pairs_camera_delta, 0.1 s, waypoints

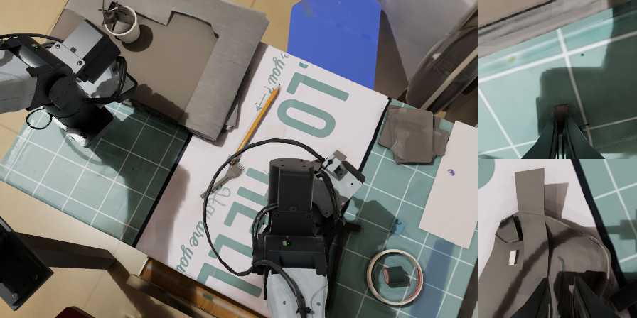R 126 65 805, 37 -21 90, 74 65 -15, 18. L -247 -53 848, 0 23 97, 73 66 -16, 7. Camera 826, 0 -23 -97

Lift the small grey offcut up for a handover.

R: position x=+0 y=-10 z=-47 rotation rx=+0.1 ry=+0.1 rz=+0.3 grip=-1 | L: position x=+0 y=-5 z=-30 rotation rx=+5.7 ry=+7.3 rz=+6.3 grip=-1
